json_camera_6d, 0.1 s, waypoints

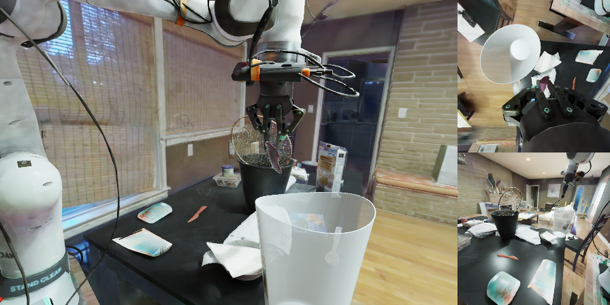R 105 -20 535, 1 94 33, -88 -15 45, 25. Camera 530, 2 -98 -21
{"arm": {"position": [0.105, -0.020, 0.535], "rotation": [-0.474, 0.295, -0.830, -0.881, -0.153, 0.448], "gripper": 0.025}}

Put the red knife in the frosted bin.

{"arm": {"position": [0.128, -0.023, 0.482], "rotation": [-0.519, 0.242, -0.820, -0.855, -0.158, 0.495], "gripper": 0.000}}
